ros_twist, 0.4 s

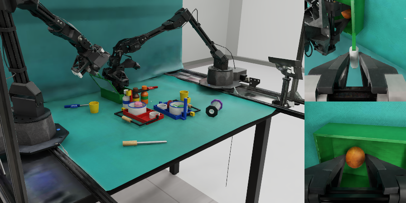R 255 5 23, 20 1 -98, -98 -8 -20, 28. L 213 122 151, 35 -52 -78, -7 82 -57, 11. Camera -876 703 463, 72 -60 -35, -64 -77 0

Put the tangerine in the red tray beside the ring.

right_twist: {linear: {x: -0.001, y: 0.001, z: -0.001}, angular: {x: 0.01, y: -0.01, z: 0.02}}
right_gripper: {position: 0.008}
left_twist: {linear: {x: 0.000, y: 0.000, z: 0.000}, angular: {x: 0.00, y: 0.00, z: 0.00}}
left_gripper: {position: 0.004}
